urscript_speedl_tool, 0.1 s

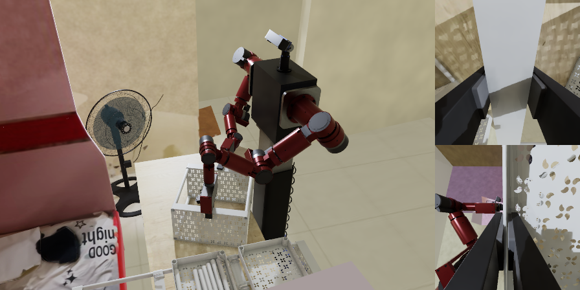R 13 1097 1411, -33 0 -94, 0 100 0, 3. L -32 1108 1138, 0 100 0, 16 0 99, 32. Camera 1286, 0 56 83, 100 0 0

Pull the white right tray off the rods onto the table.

speedl(in_tool([0.008, -0.005, -0.038, 0.00, 0.00, 0.00]), a=5) # right
rq_move(255) # right
speedl(in_tool([0.000, 0.000, 0.000, 0.00, 0.00, 0.00]), a=5) # left
rq_move(255) # left
